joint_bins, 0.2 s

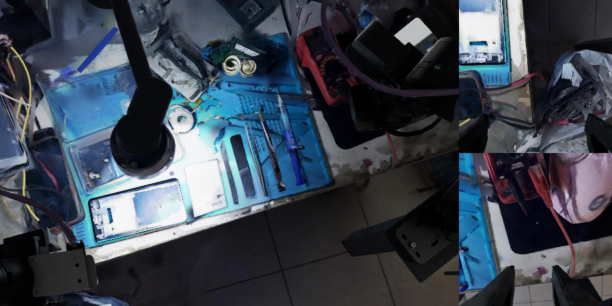R joints 13 71 49 -60 7 38, 216 -280 112, 16 -9 -98, -44 -90 1, 28. L joints -2 97 77 -74 13 111, 283 261 134, -9 -23 -97, -92 38 -1, 71. Camera 141 52 875, 19 -14 -97, -58 -82 0

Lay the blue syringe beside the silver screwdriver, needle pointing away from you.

114 124 130 124 126 115 79 128 128 128 128 128 128 200
